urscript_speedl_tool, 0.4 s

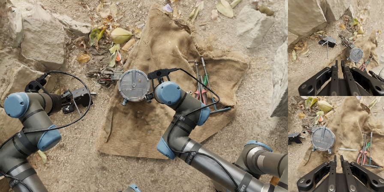R 68 1205 147, -4 99 14, 97 0 26, 17. L -304 1118 102, 25 96 14, 75 -28 60, 15. Camera 1439, 0 99 11, 100 0 0

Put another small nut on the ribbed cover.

speedl(in_tool([-0.039, 0.030, -0.035, 0.00, 0.00, 0.00]), a=5) # right
rq_move(206) # right
speedl(in_tool([-0.015, -0.001, -0.009, -0.02, 0.00, 0.19]), a=5) # left
rq_move(213) # left
